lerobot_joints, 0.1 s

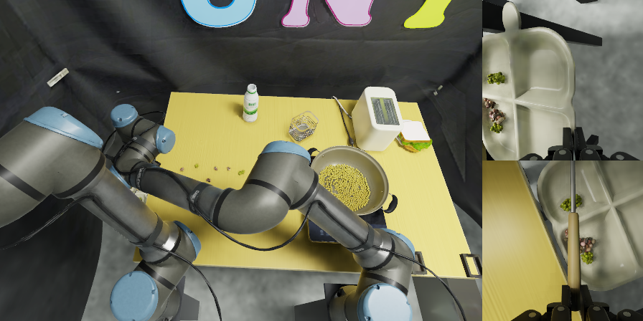R joints -24 -149 -45 -77 95 267, 441 416 36, -10 3 -99, 36 93 0, 12. L joints -30 -117 -111 -68 73 242, 397 574 -7, 1 -50 -86, -2 86 -50, 5. Camera -37 54 986, 50 1 -87, 5 -100 2
{"right_j1.pos": -24.3, "right_j2.pos": -148.9, "right_j3.pos": -45.2, "right_j4.pos": -77.3, "right_j5.pos": 94.8, "right_j6.pos": 267.0, "right_grip.pos": 13, "left_j1.pos": -30.4, "left_j2.pos": -117.1, "left_j3.pos": -110.8, "left_j4.pos": -68.4, "left_j5.pos": 73.2, "left_j6.pos": 241.7, "left_grip.pos": 6}

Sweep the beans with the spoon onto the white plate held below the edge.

{"right_j1.pos": -24.3, "right_j2.pos": -148.7, "right_j3.pos": -45.2, "right_j4.pos": -77.2, "right_j5.pos": 94.9, "right_j6.pos": 266.9, "right_grip.pos": 0, "left_j1.pos": -30.4, "left_j2.pos": -117.1, "left_j3.pos": -110.8, "left_j4.pos": -68.4, "left_j5.pos": 73.2, "left_j6.pos": 241.7, "left_grip.pos": 0}
